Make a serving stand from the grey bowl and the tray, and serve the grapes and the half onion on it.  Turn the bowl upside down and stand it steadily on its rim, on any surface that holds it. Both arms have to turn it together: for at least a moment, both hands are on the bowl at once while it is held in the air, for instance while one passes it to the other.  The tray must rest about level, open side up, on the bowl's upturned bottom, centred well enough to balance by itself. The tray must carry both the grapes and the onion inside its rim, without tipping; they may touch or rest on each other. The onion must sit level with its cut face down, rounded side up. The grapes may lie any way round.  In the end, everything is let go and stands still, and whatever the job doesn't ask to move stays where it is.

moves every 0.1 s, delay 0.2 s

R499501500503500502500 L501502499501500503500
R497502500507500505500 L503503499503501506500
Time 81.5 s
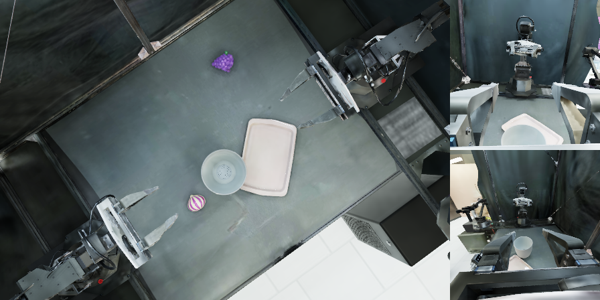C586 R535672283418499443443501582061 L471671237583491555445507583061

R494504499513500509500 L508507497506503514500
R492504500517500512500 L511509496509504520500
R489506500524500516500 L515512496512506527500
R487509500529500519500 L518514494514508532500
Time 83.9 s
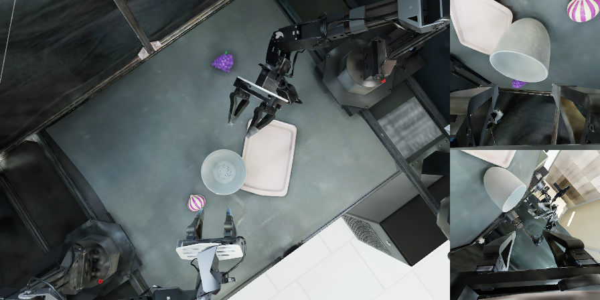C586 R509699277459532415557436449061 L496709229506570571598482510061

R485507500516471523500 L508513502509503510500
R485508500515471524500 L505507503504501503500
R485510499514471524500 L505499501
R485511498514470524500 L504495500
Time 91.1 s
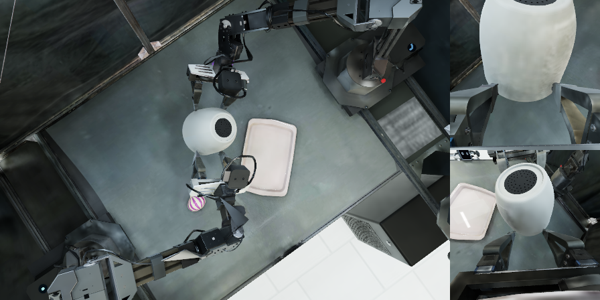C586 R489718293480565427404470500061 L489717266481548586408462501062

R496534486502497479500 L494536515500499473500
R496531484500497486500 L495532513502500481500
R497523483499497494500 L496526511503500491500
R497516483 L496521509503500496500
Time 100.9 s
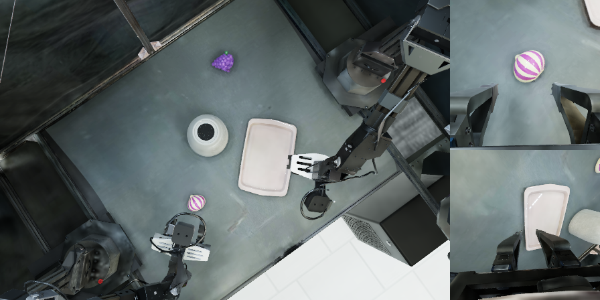C586 R552736257475597500404476516029 L474741219517575564403500525062

R493510510505502500500 L501505495500503502500
R493510510505503500500 L501506495500503502500
R493510510504503500500 L501505495500503502500
R493512511504502499500 L501506495499503502500
R492514513504502499500 L501506495499503502500
R490519520505503499500 L501506495
R489524526506503499500 L501505495
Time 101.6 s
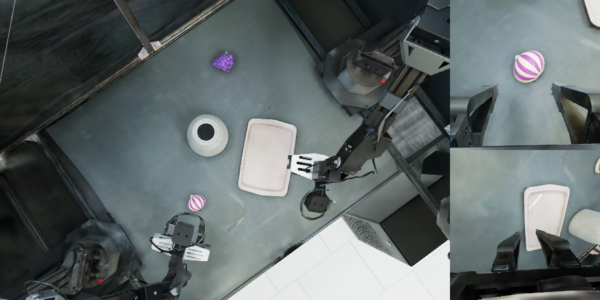C586 R552736256475597499404476517029 L475741219517575564403500525062

R488530527506503499500 L500505495
R489534525506503499500 L500505496
R492535520506503499500 L501505496
R494534518506503499500 L501505496
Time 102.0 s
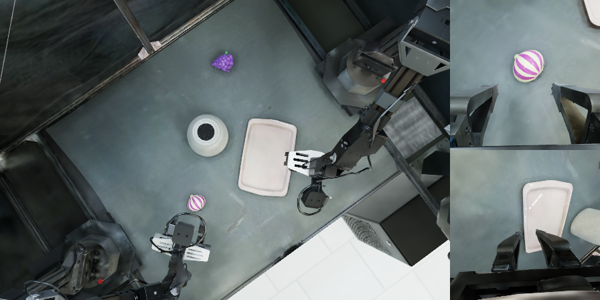C586 R550741259475597499404476517029 L475741219517575563403500526062

R495532518506503499500 L500505495500502502500
R495528517505503499500 L500505495
R495524517506503498500 L500505495
R495520517506503498500 L501505495500503502500
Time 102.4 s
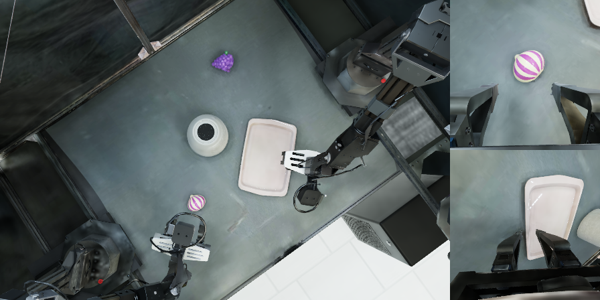C586 R550748259474597499405475517029 L474741219517575564403500525062

R495516517506503499493 L502505495500503502500
R495516517505503499494 L501505495500503502500
R496517518506503498475 L501505495500503502500
R496516519506503498477 L501505495500503502500
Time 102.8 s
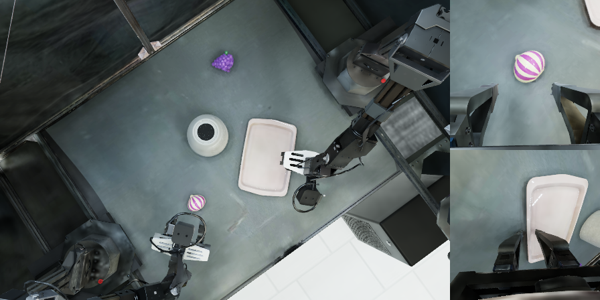C586 R550750259474597499405475517024 L474741219517575564403500525062

R497516519506503498490 L501505495500503502500
R497516519506503498493 L501505495500502502500
R496516519506503498493 L501505495500502502500
R496517518506503498493 L501505495500503502500
